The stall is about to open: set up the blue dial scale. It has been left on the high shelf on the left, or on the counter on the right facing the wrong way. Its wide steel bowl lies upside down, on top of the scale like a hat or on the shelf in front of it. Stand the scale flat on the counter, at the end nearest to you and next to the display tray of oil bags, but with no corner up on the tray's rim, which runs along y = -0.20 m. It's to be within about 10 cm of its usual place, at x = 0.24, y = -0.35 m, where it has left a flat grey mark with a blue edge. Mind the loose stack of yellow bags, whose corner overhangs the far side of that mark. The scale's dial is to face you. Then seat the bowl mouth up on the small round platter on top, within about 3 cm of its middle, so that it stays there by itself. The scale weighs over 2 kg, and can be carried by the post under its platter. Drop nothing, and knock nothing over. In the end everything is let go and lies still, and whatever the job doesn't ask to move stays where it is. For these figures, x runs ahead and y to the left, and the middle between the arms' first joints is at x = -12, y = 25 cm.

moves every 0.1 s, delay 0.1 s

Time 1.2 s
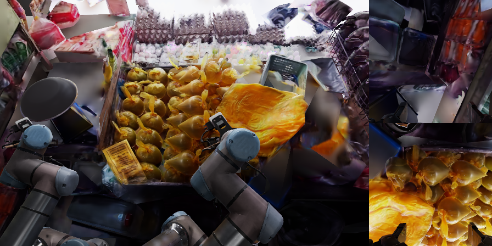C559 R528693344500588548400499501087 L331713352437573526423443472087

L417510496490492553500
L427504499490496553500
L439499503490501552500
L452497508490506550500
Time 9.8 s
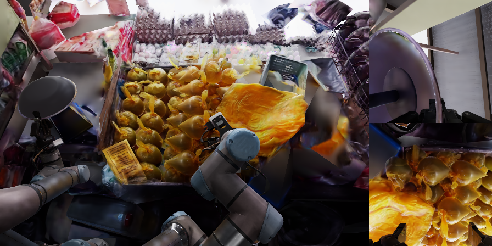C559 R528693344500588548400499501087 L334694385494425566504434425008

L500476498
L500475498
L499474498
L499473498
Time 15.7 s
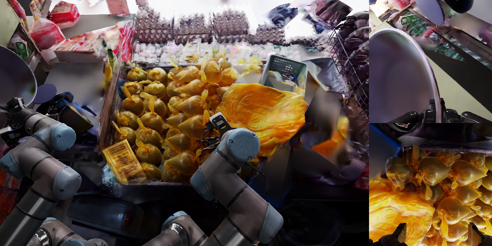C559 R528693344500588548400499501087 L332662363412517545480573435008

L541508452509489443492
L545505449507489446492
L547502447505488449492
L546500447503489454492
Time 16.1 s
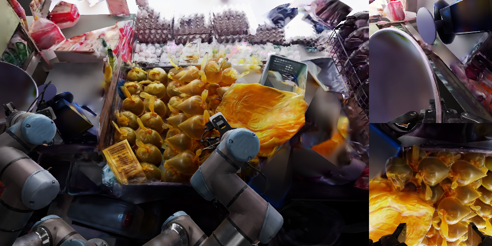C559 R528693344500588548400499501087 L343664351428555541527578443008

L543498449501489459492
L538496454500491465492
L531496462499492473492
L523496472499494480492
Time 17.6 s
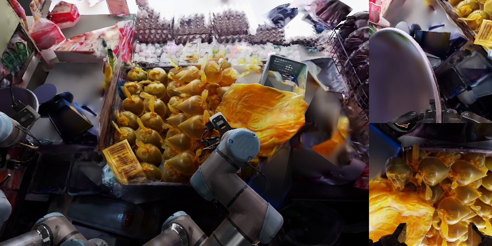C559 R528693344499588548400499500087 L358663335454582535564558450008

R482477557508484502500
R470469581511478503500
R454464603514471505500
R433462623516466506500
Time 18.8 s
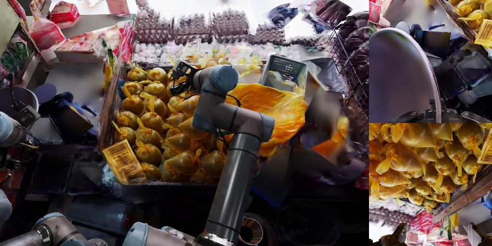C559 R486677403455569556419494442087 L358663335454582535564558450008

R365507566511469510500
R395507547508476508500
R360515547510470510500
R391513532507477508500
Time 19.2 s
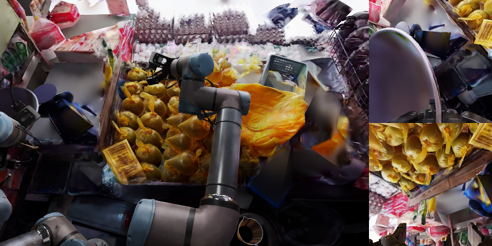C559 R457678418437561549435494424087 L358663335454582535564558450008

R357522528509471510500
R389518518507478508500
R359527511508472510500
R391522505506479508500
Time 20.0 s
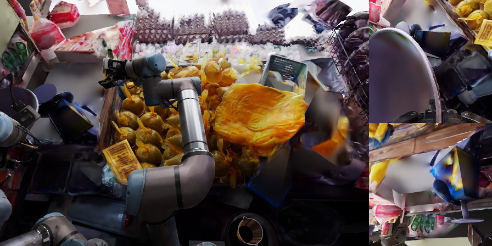C559 R398688424414545524472496404087 L358663335454582535564558450008

R395531476504480508500
R396533469504480508500
R410531469503482507500
R427526472502486506500
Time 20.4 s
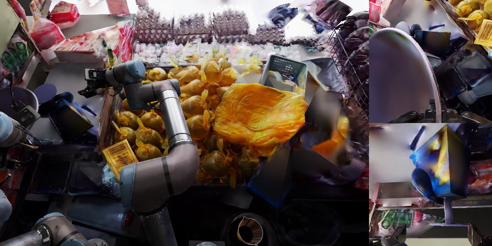C559 R372696417408538509490498401087 L358663335454582535564558450008

R449519480502490504500
R469512487501494502500
R484506493501497501500
R492503497
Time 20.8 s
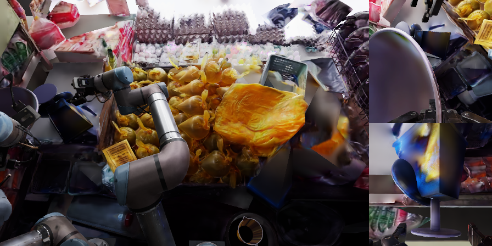C559 R357701411406535500499500400087 L358663335454582535564558450008

R496501498
R498501499
hold
hold
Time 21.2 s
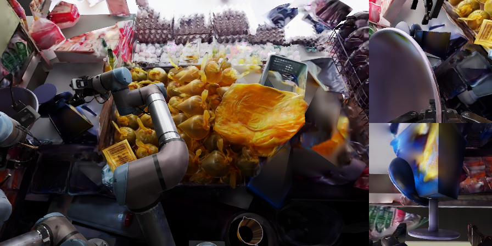C559 R357701411406534500500500400087 L358663335454582535564558450008

hold
hold
R495502501500500500466
R489503501499500500466
R483505502499500500466
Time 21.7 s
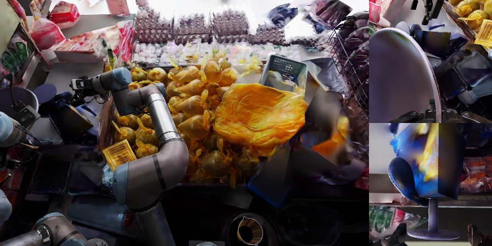C559 R356702411406534500500500400087 L358663335454582535564558450008

R479505502
R478506502500500500476
R477506502500500500491
R482505502
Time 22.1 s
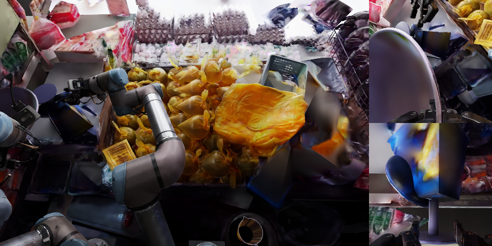C559 R352703411406534500500500400053 L358663335454582535564558450008

R481506501
R481506501
R479507501
R479507501
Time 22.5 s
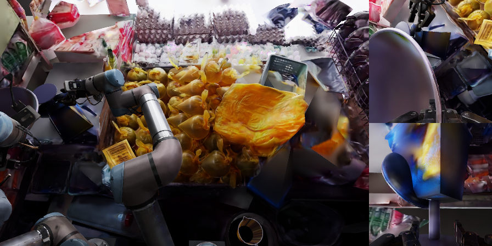C559 R347704411406534500500500400054 L358663335454582535564558450008

R479507501
R480507501
R482507501
R483506501
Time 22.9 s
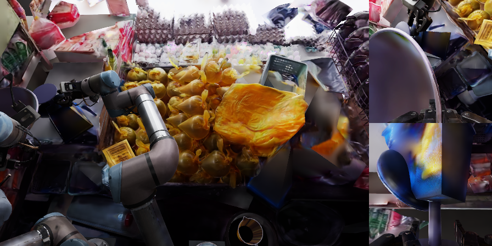C559 R342706411406534500500500400054 L358663335454582535564558450008

R485506501
R486505501
R487504501
R488504501
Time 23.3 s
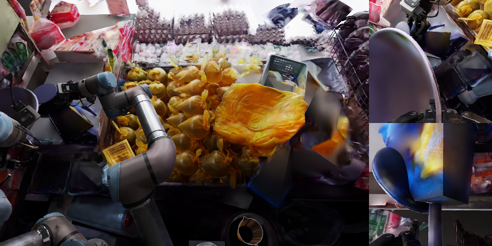C559 R338708411406534500500500400054 L358663335454582535564558450008

R490503501
R491503501
R492503500
R492503500
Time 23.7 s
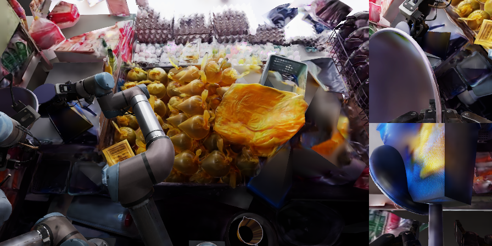C559 R335708411406534500500500400054 L358663335454582535564558450008

R493502500
R494502500
R495502501
R495502501
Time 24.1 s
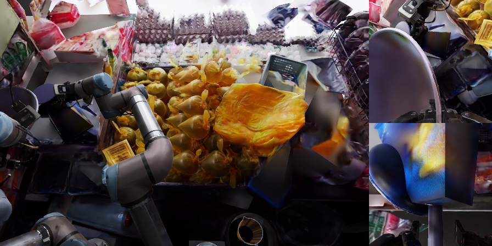C559 R333709411406534500500500400054 L358663335454582535564558450008

R496502501
R496501501
R496501500
R496501500
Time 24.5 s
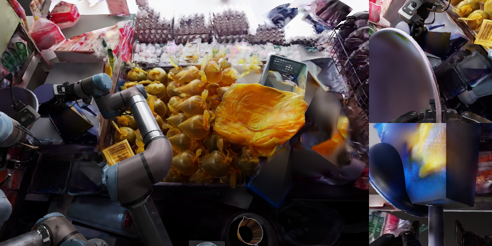C559 R332710411406534500500500400054 L358663335454582535564558450008

R496501500
R496501501
R496501501
R496501501
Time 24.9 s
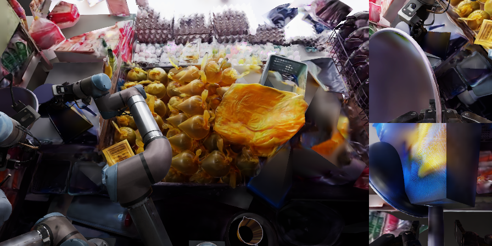C559 R331710411406534500500500400054 L358663335454582535564558450008

R496501501
R497501500
R498501500500500500460
R499501500500500500460
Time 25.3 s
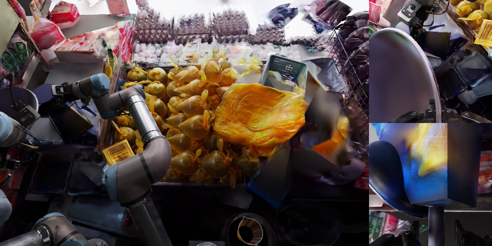C559 R331710411406534500500500400054 L358663335454582535564558450008

R499500500500500500460
R500500500
R500500500500500500460
R500500501500500500471
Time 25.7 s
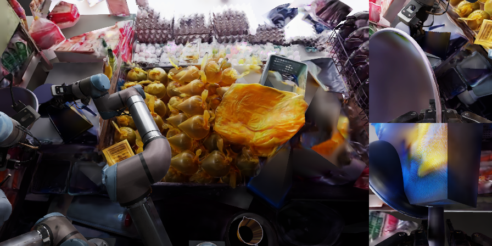C559 R330710411406534500500500400026 L358663335454582535564558450008

R500500500500500500476
R500500500500500500476
R500500500500500500476
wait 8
R500494500
R501488500
R501482499
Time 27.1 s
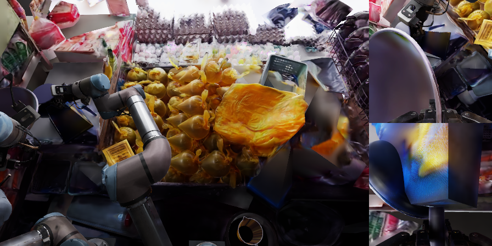C559 R330710411406534500500500400024 L358663335454582535564558450008

R501476499
R501471499
R501466498
R502462498
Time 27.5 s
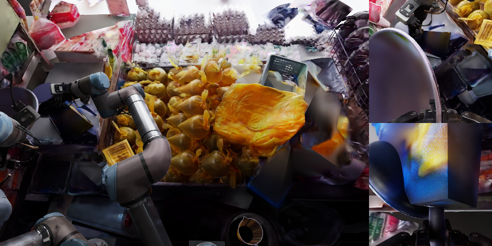C559 R330709412406535499500498400024 L358663335454582535564558450008

R502463498
R503464497
R504463496
R505463496
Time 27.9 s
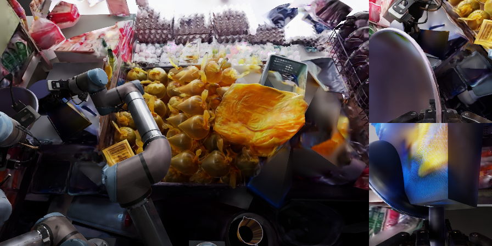C559 R330702411406535499500498400024 L358663335454582535564558450008

R506463496
R507463496
R507463496
R507462495
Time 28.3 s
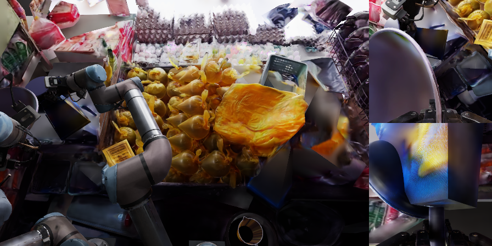C559 R331697411406535499500498400024 L358663335454582535564558450008

R507462495
R506467496
R505473497
R503479497
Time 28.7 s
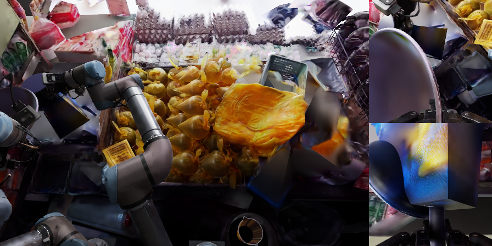C559 R333691410406535499500498400024 L358663335454582535564558450008

R503483498
R502485498
R502487498
R501490498
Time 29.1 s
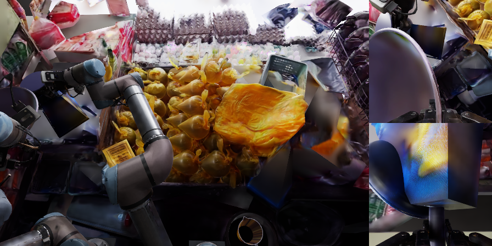C559 R333689410406535499500499400024 L358663335454582535564558450008

R501495499
hold
hold
R500503501
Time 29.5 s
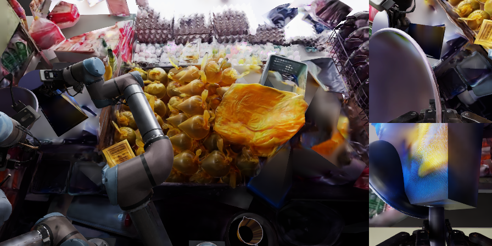C559 R333686409406534500500500400024 L358663335454582535564558450008

R499503501
R499503500
R499503500
R499503500
R499503500
R500503500
R500503500
R500503500
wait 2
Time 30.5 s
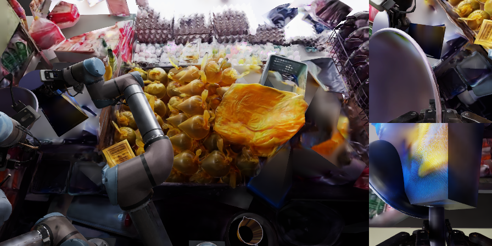C559 R333687410406534500500500400024 L358663335454582535564558450008

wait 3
R505498498500502500490
R511497496500504500490
R516496494500506500490
R521490492501508500490
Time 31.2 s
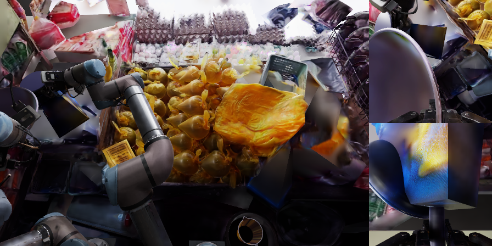C559 R334688409406535501499499400024 L358663335454582535564558450008

R524489492501509500490
R524491492500509500490
R525491492500509500490
R523491492500508501490
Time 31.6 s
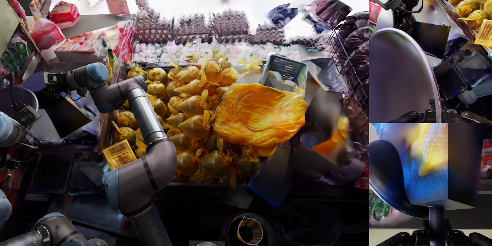C559 R339687408407535507493499400024 L358663335454582535564558450008

R523491492501509501490
R523491492501509501490
R524491492501509500490
R525491492501509500490
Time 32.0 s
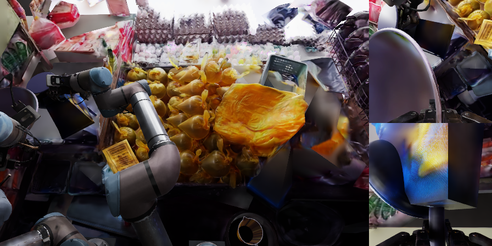C559 R344686406407534513486499401024 L358663335454582535564558450008

R525491492501509500490
R525491492501509500490
R525491491500509500490
R523491492500509500490
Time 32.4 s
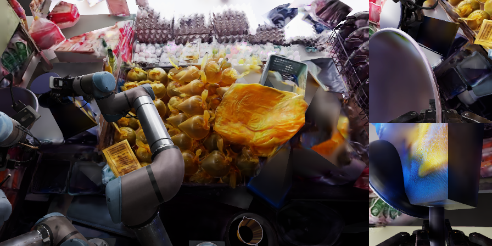C559 R349685404408535520479500402024 L358663335454582535564558450008

R523491492500509500490
R523492492501509500490
R524492492501509500490
R525492492501509500490
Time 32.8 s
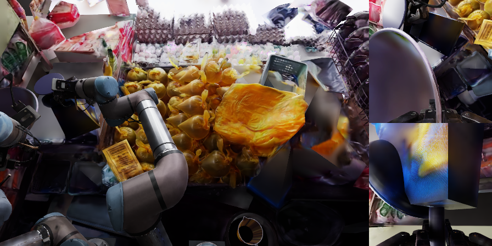C559 R355684402410535527471499404024 L358663335454582535564558450008

R525491492501509501490
R525491492501509501490
R525491492501509501490
R523492492501509500490
